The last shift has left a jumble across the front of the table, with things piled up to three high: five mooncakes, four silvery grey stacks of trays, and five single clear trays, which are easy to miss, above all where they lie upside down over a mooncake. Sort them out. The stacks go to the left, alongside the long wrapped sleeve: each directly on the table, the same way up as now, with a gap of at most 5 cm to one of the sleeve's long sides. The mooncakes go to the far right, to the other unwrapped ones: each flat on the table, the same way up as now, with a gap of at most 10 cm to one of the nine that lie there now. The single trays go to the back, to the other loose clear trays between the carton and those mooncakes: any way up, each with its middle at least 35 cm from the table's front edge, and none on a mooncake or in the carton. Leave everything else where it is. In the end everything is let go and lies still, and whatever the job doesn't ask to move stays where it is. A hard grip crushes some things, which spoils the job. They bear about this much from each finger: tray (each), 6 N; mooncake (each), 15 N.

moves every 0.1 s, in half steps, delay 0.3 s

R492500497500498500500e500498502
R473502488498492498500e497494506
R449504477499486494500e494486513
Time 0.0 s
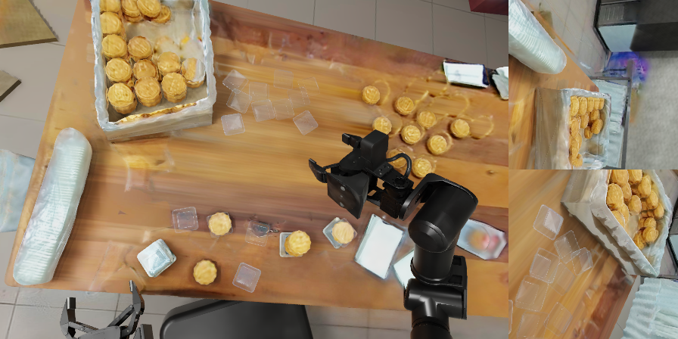C574 R581684307452559565580500559105e644681216 L461682232478525594597499523105e492714122

R428508466497478492500e493480519
R412514451498472488500e490474525
R406520438496470485500e490470527
R407530426494468483500e490464529
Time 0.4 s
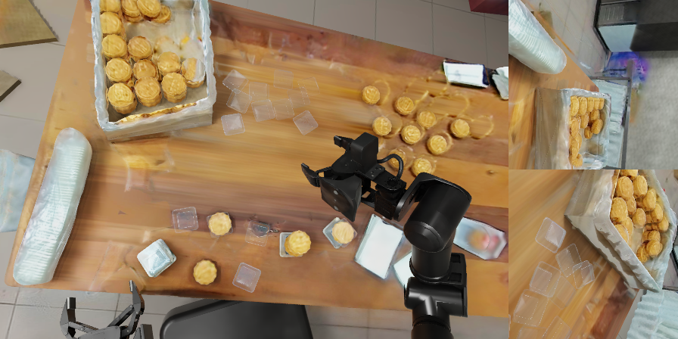C574 R574685304449561561576499565105e644680217 L461682232478525594597499523105e492714122

R418540420493466479500e490460529
R433552414489466476500e490458529
R450558410488470474500e492456527
R472564411488474472500e495456523
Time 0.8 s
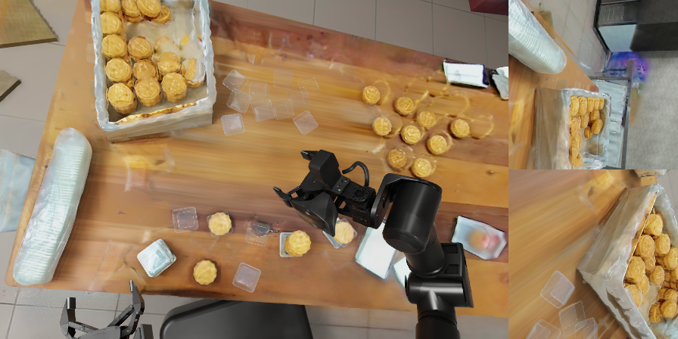C574 R555691290444569546560495580105e642674222 L461682232478525594597499523105e492714122

R492568416488476472500e499458520
R509568422488478472500e502460516
R522564428488482472500e502462512
R531556438488488474500e503464510
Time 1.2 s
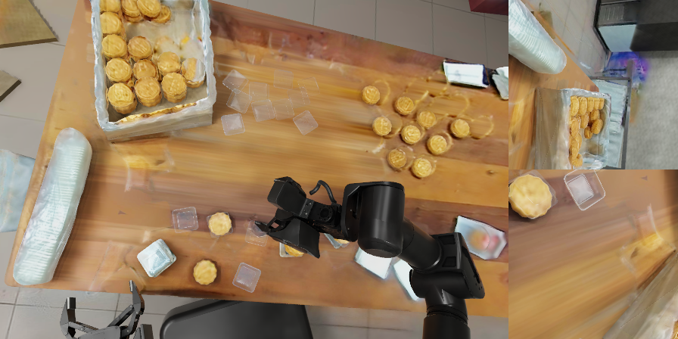C574 R547703271449582527541495591105e641666227 L461682232478525594597499523105e492714122

R536548448489490478500e503470508
R534538462490494482500e505476505
R528528472492496487500e504482503
R518516486497498492500e502488502
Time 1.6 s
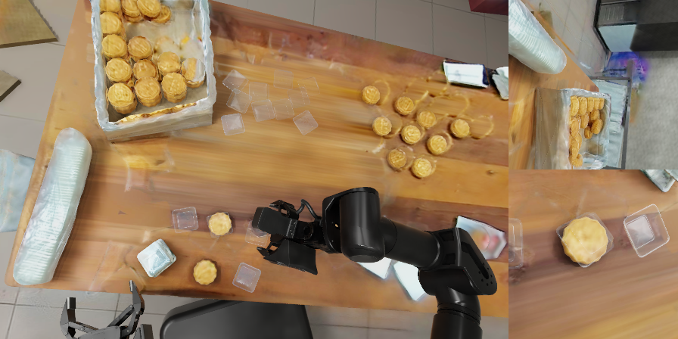C574 R551716257463592514530498596105e641659229 L461682232478525594597499523105e492714122

R509504495e502494500
hold
hold
hold
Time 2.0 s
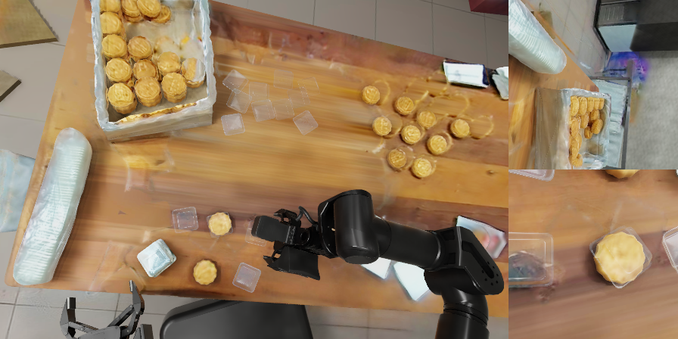C574 R555721252470595508527500596105e641656230 L461682232478525594597499523105e492714122

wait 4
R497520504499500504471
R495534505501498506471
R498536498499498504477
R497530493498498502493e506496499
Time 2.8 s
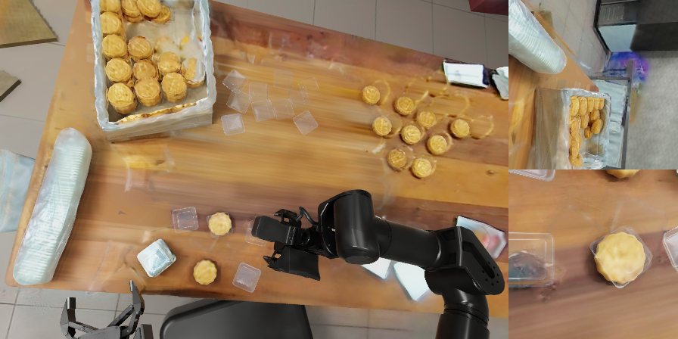C574 R555721252469595509527499596102e642656230 L461682232478525594597499523105e492714122

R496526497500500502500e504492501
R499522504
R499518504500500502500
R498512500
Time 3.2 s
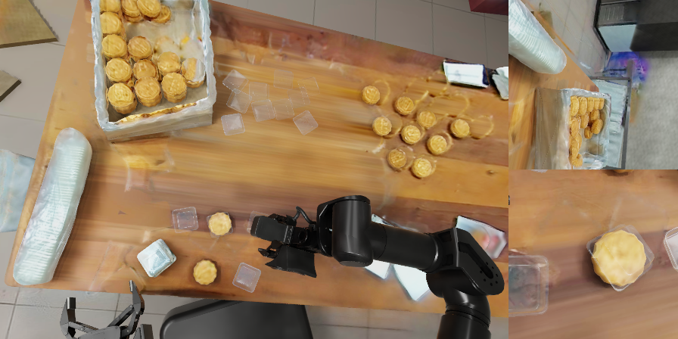C574 R554726252466594509526500597076e643657229 L461682232478525594597499523105e492714122

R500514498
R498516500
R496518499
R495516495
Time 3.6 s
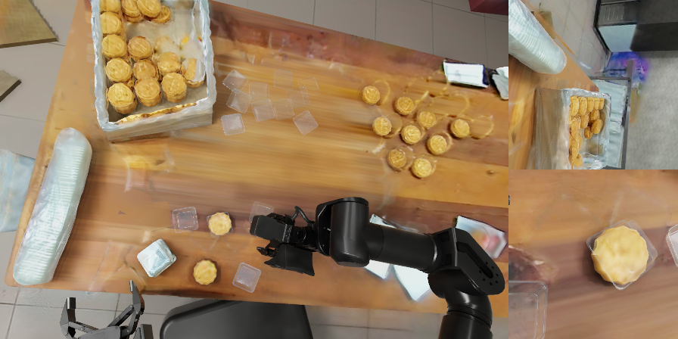C574 R554729253465593510526500597076e643657229 L461682232478525594597499523105e492714122

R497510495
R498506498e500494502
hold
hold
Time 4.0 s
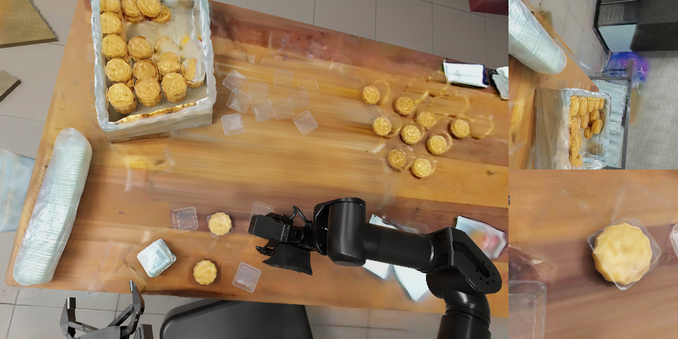C574 R553731253465593510526500597076e643658229 L461682232478525594597499523105e492714122

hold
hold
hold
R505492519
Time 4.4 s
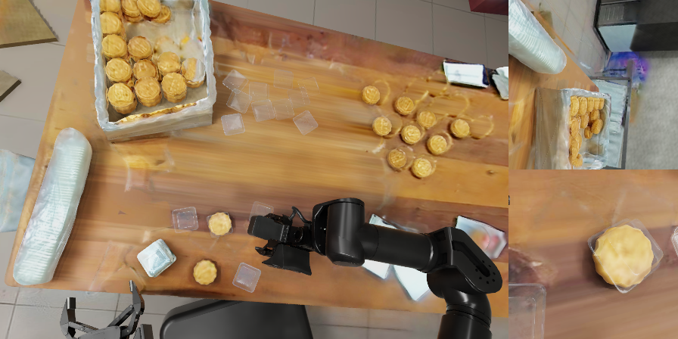C574 R553732253466593509526500597076e643657229 L461682232478525594597499523105e492714122

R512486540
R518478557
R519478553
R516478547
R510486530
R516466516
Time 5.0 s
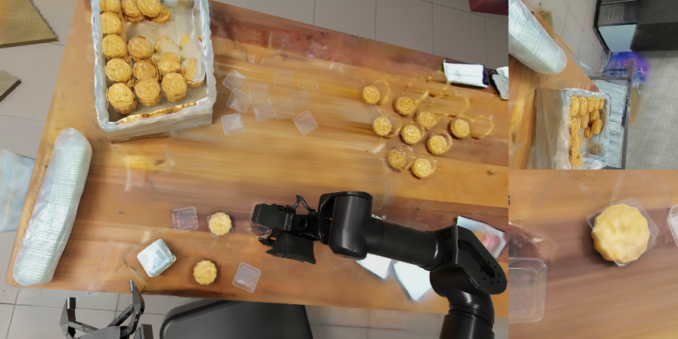C574 R555729260465593508526501597076e643655230 L461682232478525594597499523105e492714122

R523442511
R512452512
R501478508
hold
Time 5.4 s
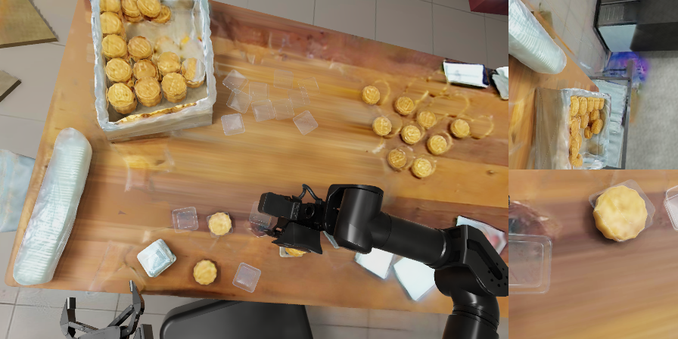C574 R559724265466594508526501597076e644652230 L461682232478525594597499523105e492714122

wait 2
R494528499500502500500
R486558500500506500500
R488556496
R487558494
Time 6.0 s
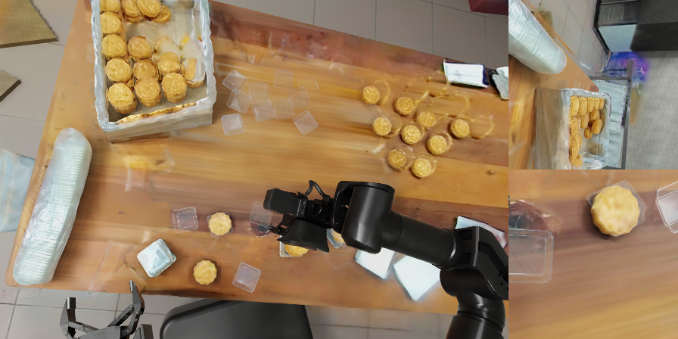C574 R559720267465593510527500596076e645650230 L461682232478525594597499523105e492714122

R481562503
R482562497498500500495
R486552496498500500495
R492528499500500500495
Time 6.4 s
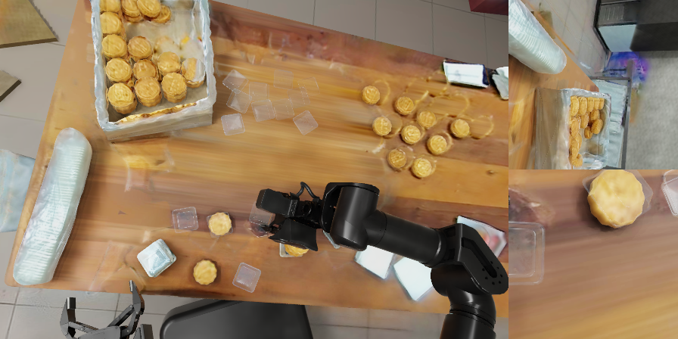C574 R556730268465593511529499596076e642654230 L461682232478525594597499523105e492714122

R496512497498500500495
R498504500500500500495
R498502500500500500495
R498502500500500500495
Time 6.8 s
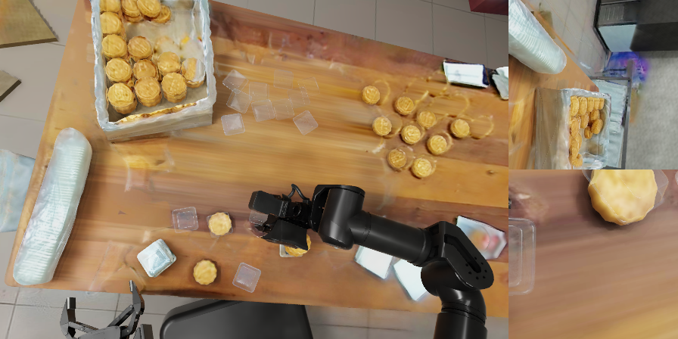C574 R554738268465593511529500596071e639658230 L461682232478525594597499523105e492714122

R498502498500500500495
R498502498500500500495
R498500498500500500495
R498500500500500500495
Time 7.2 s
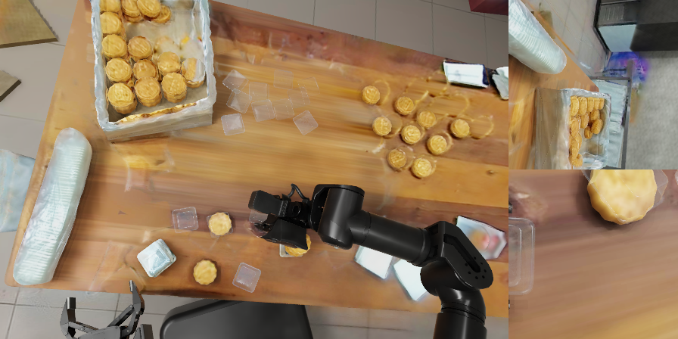C574 R554738268465593511529500596064e639658230 L461682232478525594597499523105e492714122

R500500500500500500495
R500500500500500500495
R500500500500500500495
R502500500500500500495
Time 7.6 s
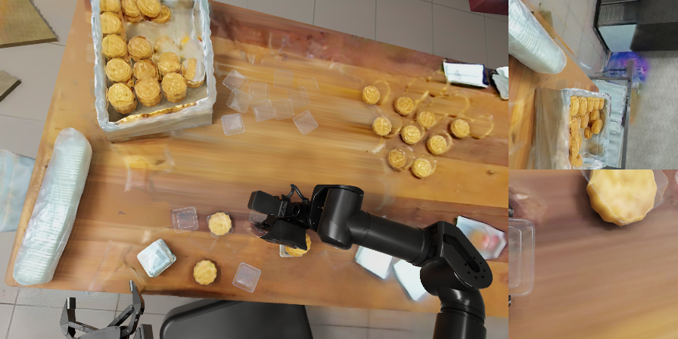C574 R554738268465593511529500596059e639658231 L461682232478525594597499523105e492714122

R502480500500500500508
R502460500
R505434511
R512422518
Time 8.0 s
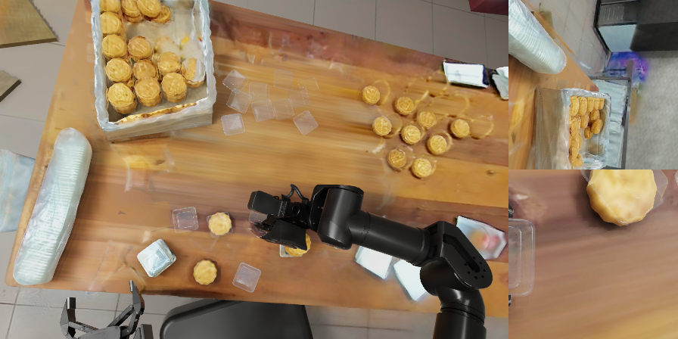C574 R554738267466593510529500596059e639658231 L461682232478525594597499523105e492714122

R521422525
R528428528
R519456521
R507480511
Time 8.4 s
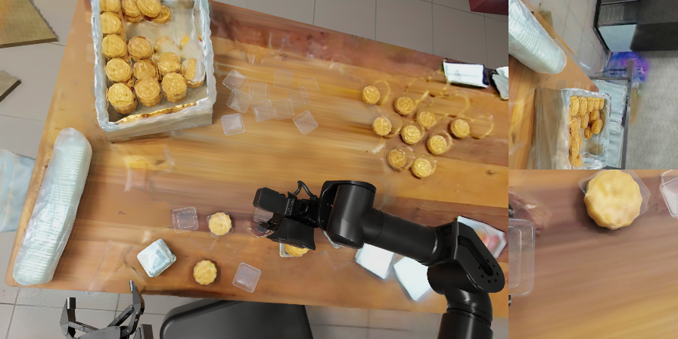C574 R556727268466593509529501596059e641653231 L461682232478525594597499523105e492714122

R500496500
hold
hold
R507500511500506500500e500498500
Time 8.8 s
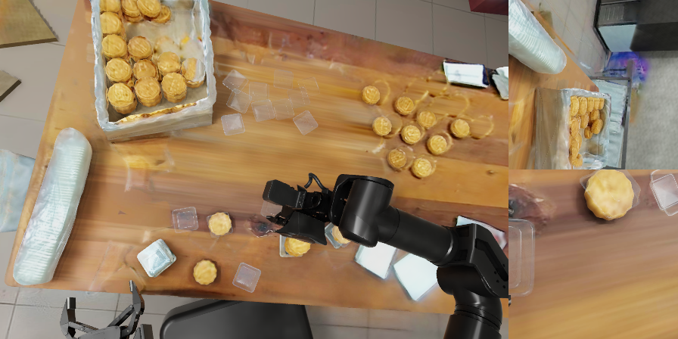C574 R559720271465593510529500596059e643649230 L461682232478525594597499523105e492714122

R523504536500518500500e502498498
R549510570500534500500e508498497
R577514596498550502500e513498494
R605516614498562502500e515498492
R633518620500570500500e518496490
R653518615500574500500e520498491
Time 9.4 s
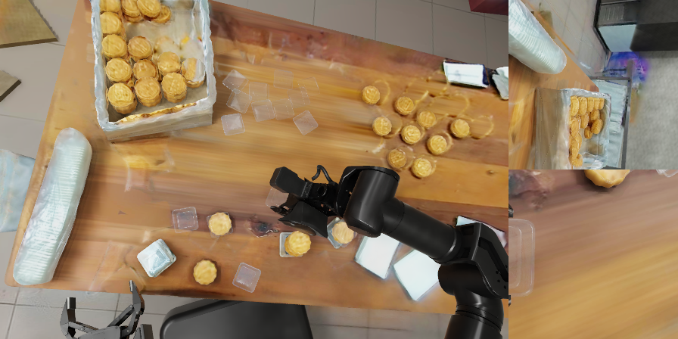C574 R565721280467593515544501590059e644649230 L461682232478525594597499523105e492714122

R667516602498574498500e518498490
R668512584498570498500e515498492
R653508562500562498500e513498492
R625506542501548496500e511498493
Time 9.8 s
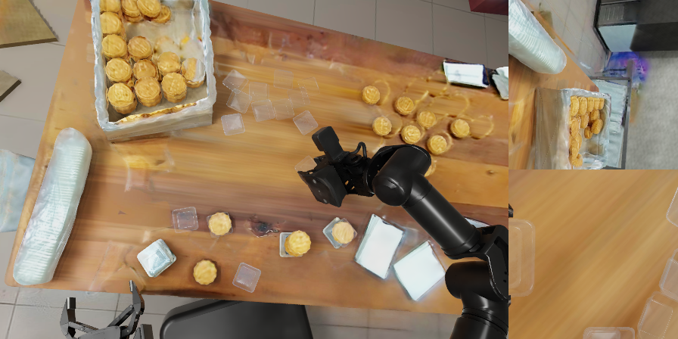C574 R591724303477593529581502558059e648648228 L461682232478525594597499523105e492714122

R580506521498528498500e507500497
R533504507500512500500e502500498
R506502501
hold
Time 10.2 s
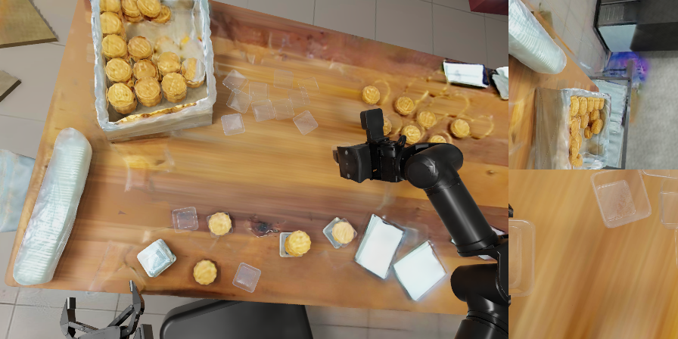C574 R619725315492593535597500523059e650648227 L461682232478525594597499523105e492714122

R502504498
hold
hold
R515520506
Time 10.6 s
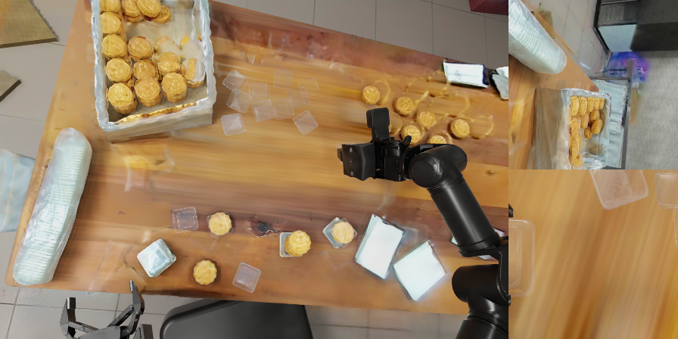C574 R621725315492593536598500520059e650648227 L461682232478525594597499523105e492714122

R530536514
R529544512
R517544508
R506538503
R504534499
R500524500
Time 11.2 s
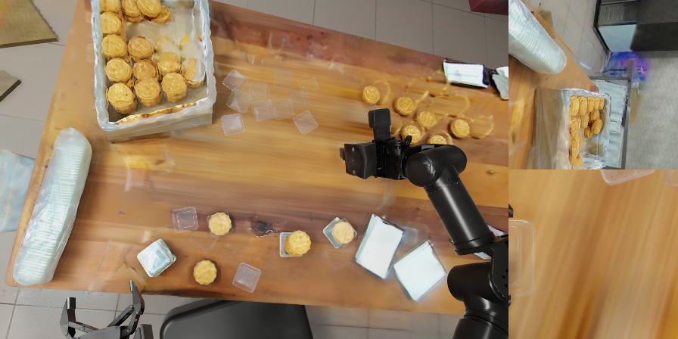C574 R625731318492593536598500520059e649650227 L461682232478525594597499523105e492714122

R498518500
R498510500498498500514
R498504500498498500512
R498500500500500500508
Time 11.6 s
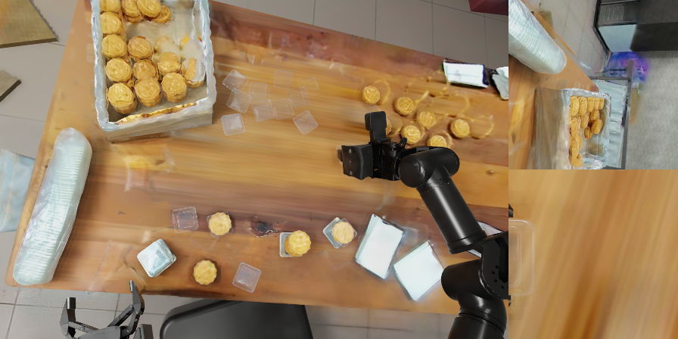C574 R626737318493593536598500520059e647652228 L461682232478525594597499523105e492714122

R495496503
R498498502
hold
hold
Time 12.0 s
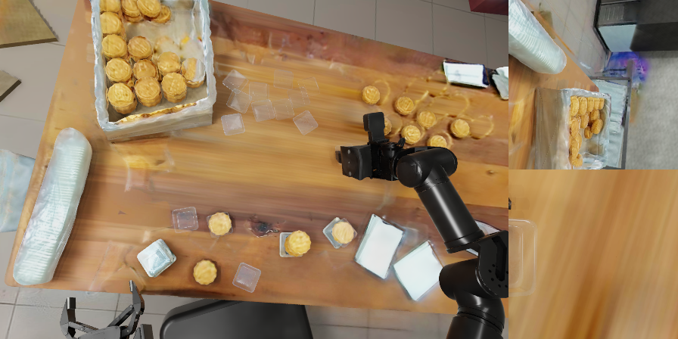C574 R626738318493593535598500520070e646652228 L461682232478525594597499523105e492714122

R501478496
R501456490
R502432488
R500418486
R500414486502500500509
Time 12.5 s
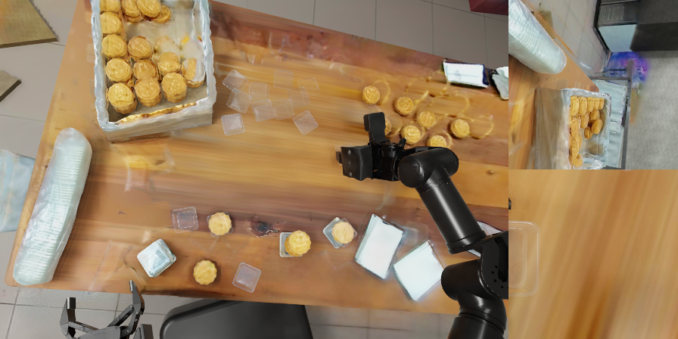C574 R627736317493594535598500520070e648651228 L461682232478525594597499523105e492714122

R502414486502500500509
R499446494502498502507
R500478502
hold
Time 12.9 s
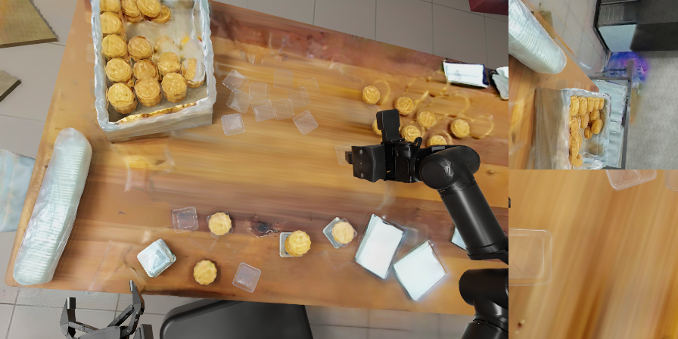C574 R627721313493594534598500520075e654646225 L461682232478525594597499523105e492714122

hold
hold
R501502496e505502497
R504508486e516506488
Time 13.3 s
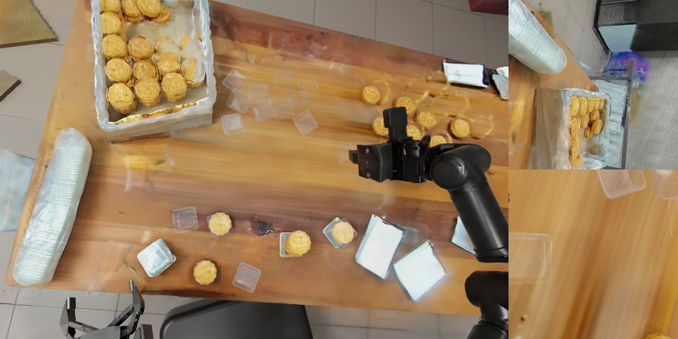C574 R627717313492593535598500520079e656644223 L461682232478525594597499523105e492714122

R510516473501500504500e530510474
R518522458501500506500e546512458
R526520445501500504500e554508447
R527512435502500502500e559498438
R528500427504498501500e560484430
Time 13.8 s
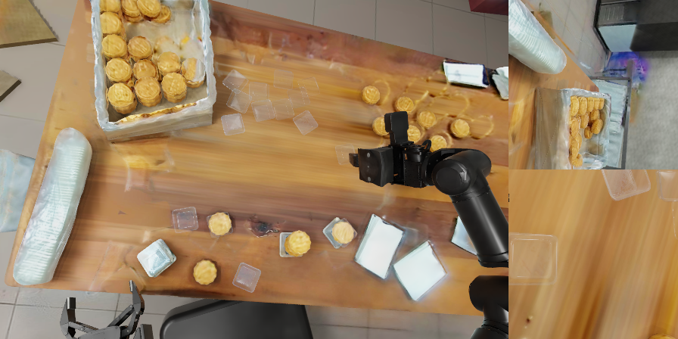C574 R628718310490593536598502521079e659645220 L461682232478525594597499523105e492714122

R527486423507494497500e559466426
R520474416505490493500e551448426
R504466412504486488500e538434433
R486460413504482484500e524416443
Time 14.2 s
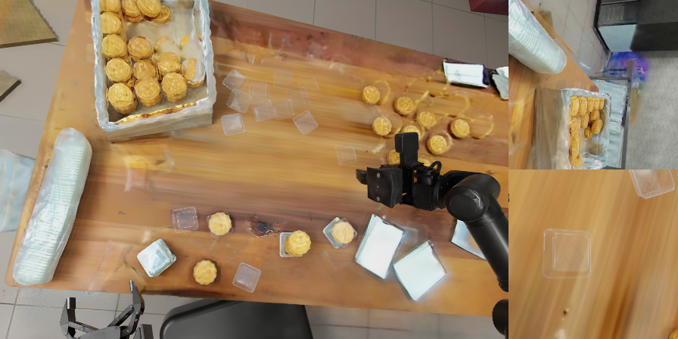C574 R633718297488591539598503522079e670643208 L461682232478525594597499523105e492714122

R469464405503474480500e508396457
R451478388497468475500e492386471
R440492384491466477500e477396489
R441504391489468480500e469414502
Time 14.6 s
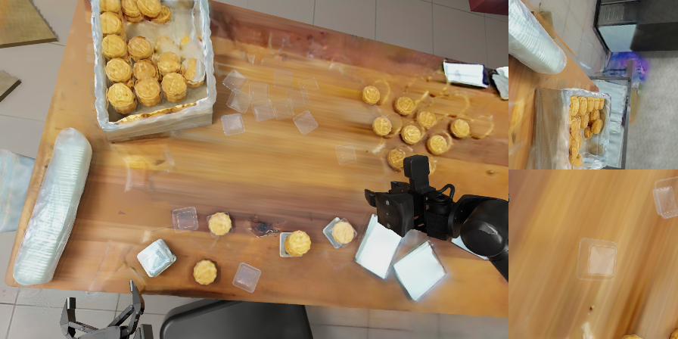C574 R634710282491590543595495530079e677631196 L461682232478525594597499523105e492714122

R446510399488470482500e464426509
R454514411488474484500e464440515
R466514428490480488500e469458516
R480510455493488493500e480476511
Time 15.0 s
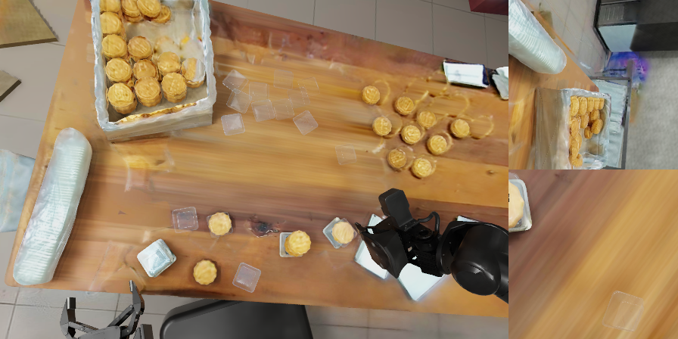C574 R622707261495593537585484551079e674611192 L461682232478525594597499523105e492714122

R493506481497496495500e491490505
R499502496
hold
hold
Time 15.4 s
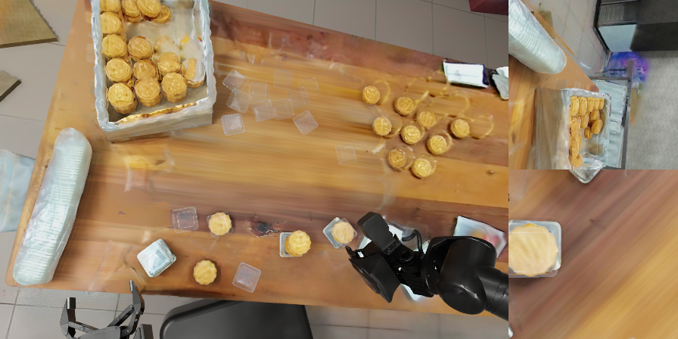C574 R616709249497595532577482561079e669603195 L461682232478525594597499523105e492714122

hold
R501518504497498510500
R500536512491496519500
R500546516488496525500
R497548518490496525500
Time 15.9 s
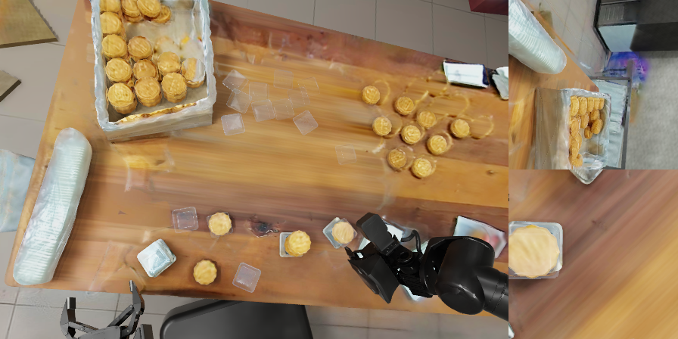C574 R616710249496595531577483562079e669604195 L461682232478525594597499523105e492714122

R497552518494500513500
R494556515
R488550510498500502495
R489540507500500502495
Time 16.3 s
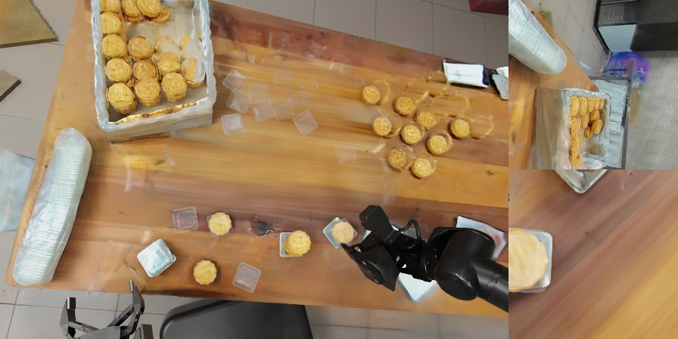C574 R615719252481595524576498565079e672612196 L461682232478525594597499523105e492714122

R495520505500500502495
R498508500500500502495
R500500502500500500495
R500500500500500500495
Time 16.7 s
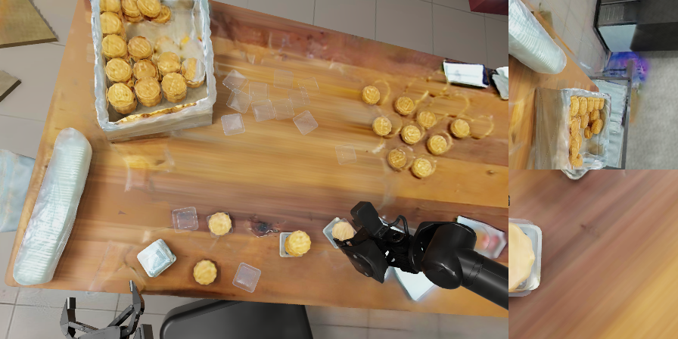C574 R614727254480595524576500565075e674621200 L461682232478525594597499523105e492714122

R498500502500500500495
R498502500500500500495
R500500500500500500495
R500500500500500500495
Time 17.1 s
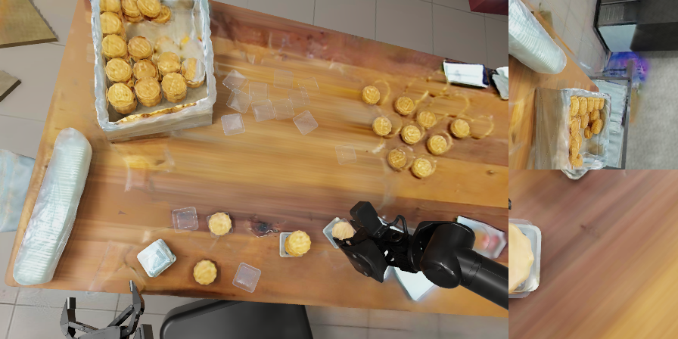C574 R614727254480595524576500565069e674622200 L461682232478525594597499523105e492714122

R500500500500500500495
R500500500500500500495
R500500500500500500495
R500500500500500500495
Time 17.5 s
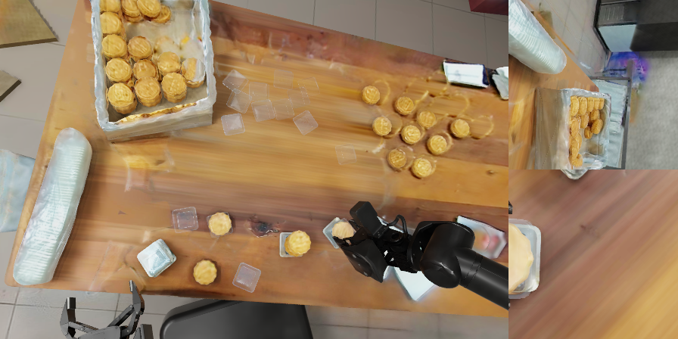C574 R614728255480595524576500565063e674622200 L461682232478525594597499523105e492714122

R500500500500500500495
R500500500500500500495
R500480500500500500508
R500460500
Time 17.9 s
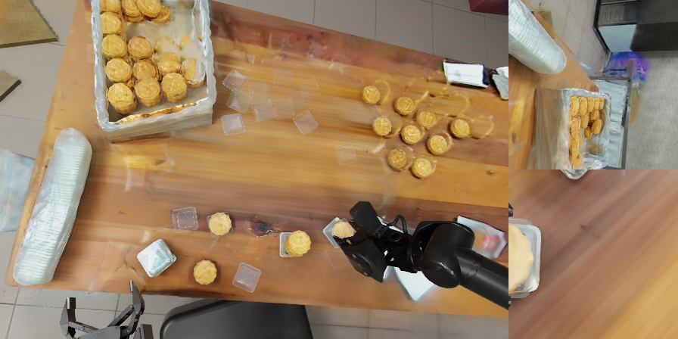C574 R614728255480595524576500565060e674622200 L461682232478525594597499523105e492714122

R498438512
R497428520
R493426535
R494430546
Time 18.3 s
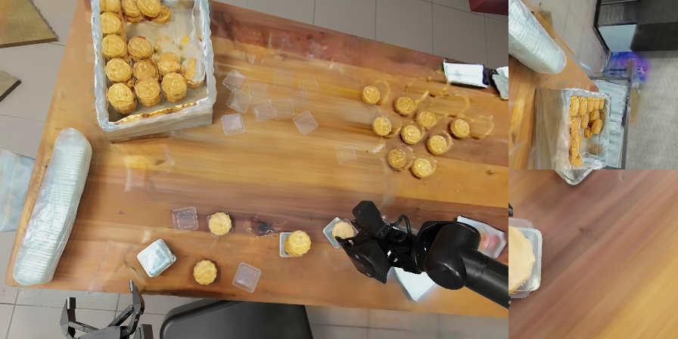C574 R614723254480595523576501565060e673618199 L461682232478525594597499523105e492714122

R496458530
R498486512
hold
hold
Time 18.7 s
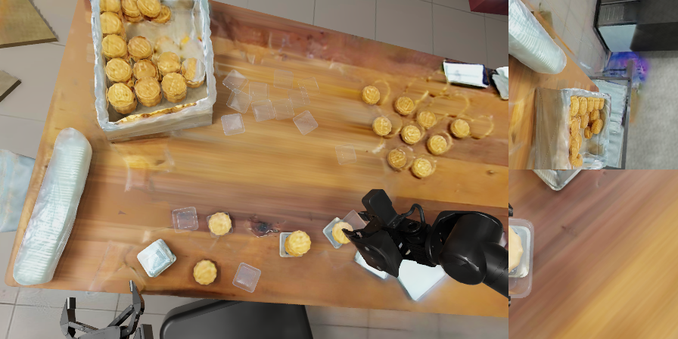C574 R613710260480595524576500565060e671612199 L461682232478525594597499523105e492714122

hold
R505500505e498496502
R515502520500504500500e491490507
R532506545502508500500e484482514
R545508565502510498500e472476524
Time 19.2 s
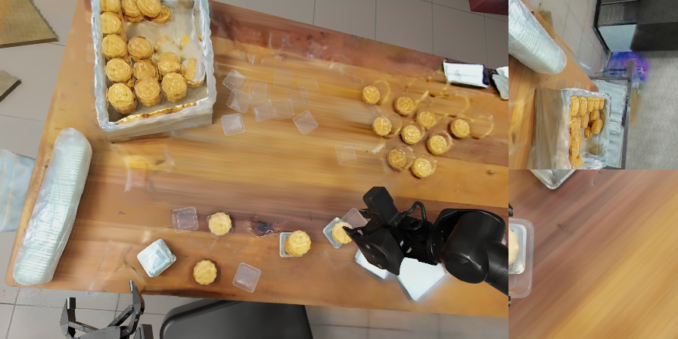C574 R613709261479595523576500565060e670611199 L461682232478525594597499523105e492714122

R557508581503508496500e463472535
R559508595505504495500e451472546
R556508605507500493500e440478556
R541508609507492493500e430488565
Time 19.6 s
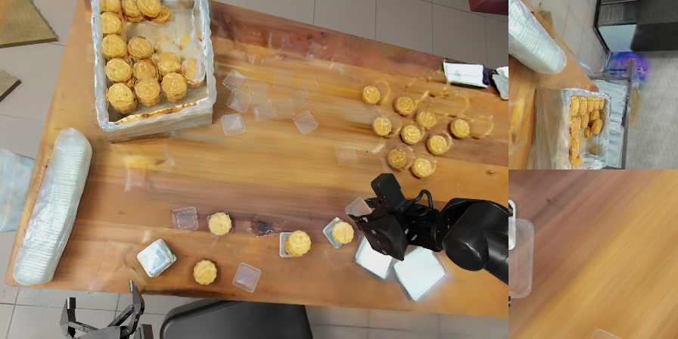C574 R619709271480595526579500562060e667608202 L461682232478525594597499523105e492714122

R521512608507482493500e423500572
R498518601505474493500e417514575
R474530587501466494500e412530576
R452540570499462494500e413546573
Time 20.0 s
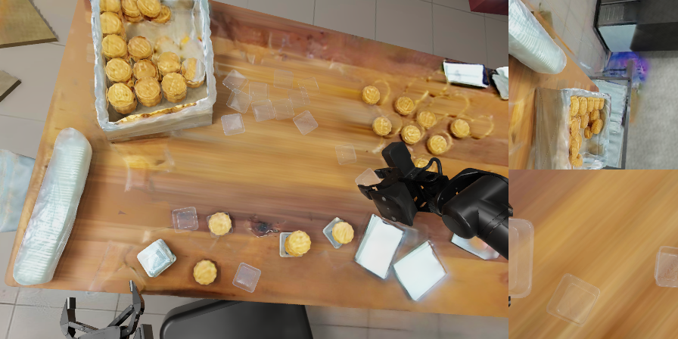C574 R627709292480593530577495564060e655604213 L461682232478525594597499523105e492714122

R436552550495458495500e418556565
R425560530490458497500e426564554
R427562514490462499500e433564543
R433558501490468499500e447558531
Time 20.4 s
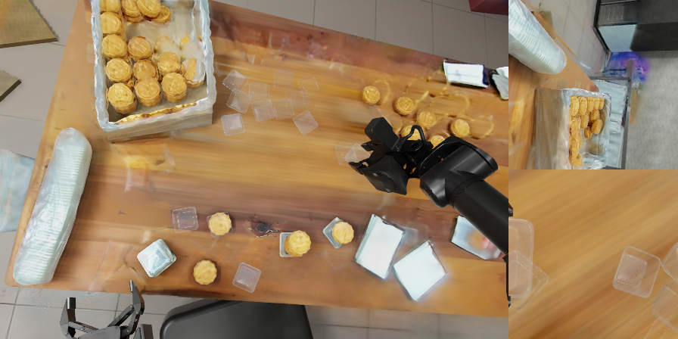C574 R619714309475594526558493581060e638610227 L461682232478525594597499523105e492714122

R450548493492476499500e461546521
R467530493496486501500e476528511
R488514496498494500500e491512505
hold
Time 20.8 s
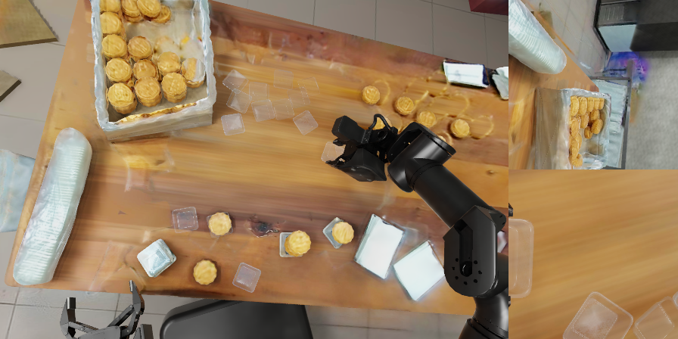C574 R605724312471595513536499593060e626621235 L461682232478525594597499523105e492714122

hold
hold
hold
R498518514
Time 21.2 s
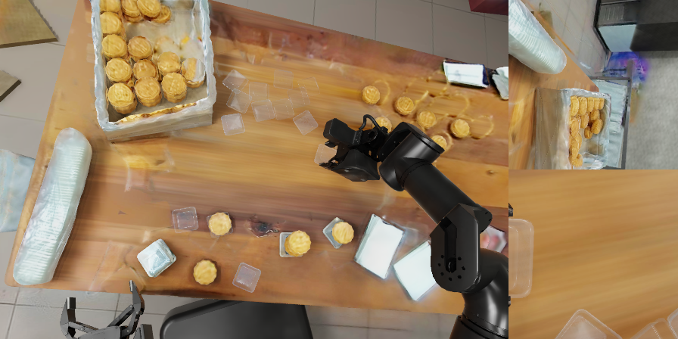C574 R602726311470595510532500595060e624624237 L461682232478525594597499523105e492714122

R494536525
R493548521
R496548514
R499540506
R498534502
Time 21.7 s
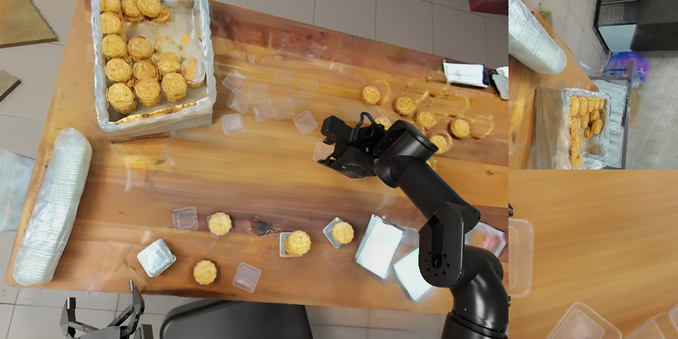C574 R602730314470595510532500595060e622630238 L461682232478525594597499523105e492714122

R498524500
R498516500
R498508500500500500514
R496502499500500500511
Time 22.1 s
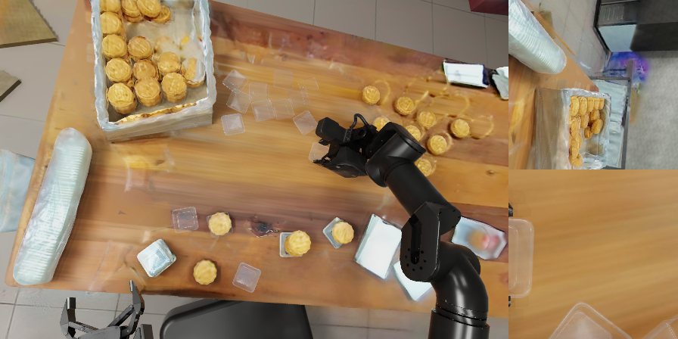C574 R602737316471595510532500595060e619638239 L461682232478525594597499523105e492714122

R496500501500500500507
hold
hold
hold
